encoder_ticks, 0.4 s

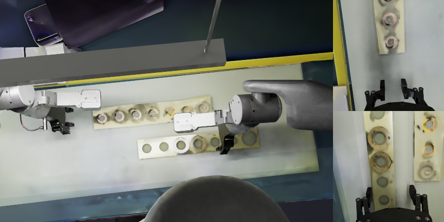R joints 80 46 -113 -117 47 54 22, 281 -96 42, -1 18 -98, 100 1 -1, 70. L joints -74 67 100 -99 -19 22 -55, 353 280 51, 0 -25 -97, -100 -1 0, 31. Camera 113 51 1118, 21 -2 -98, -9 -100 0
2961,2571,768,719,2584,2666,2294,70,1211,2811,3189,922,1837,2302,1419,31

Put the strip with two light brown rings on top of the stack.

2985,2610,733,688,2576,2649,2288,71,1211,2811,3189,922,1837,2302,1419,30
